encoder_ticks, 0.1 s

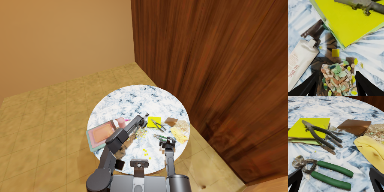R joints 4 4 -1 -104 -5 0 31, 443 -225 94, 93 0 -37, 0 -100 -1, 99. L joints 57 -5 -57 51 47 -4 -70, 598 3 95, 24 -21 -95, -65 -76 0, 55. Camera -86 -35 1229, 70 3 -72, 3 -100 -1
2095,2093,2039,862,1993,2045,2406,99,2696,1989,1397,2626,2582,2005,1251,55

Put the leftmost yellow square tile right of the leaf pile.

done
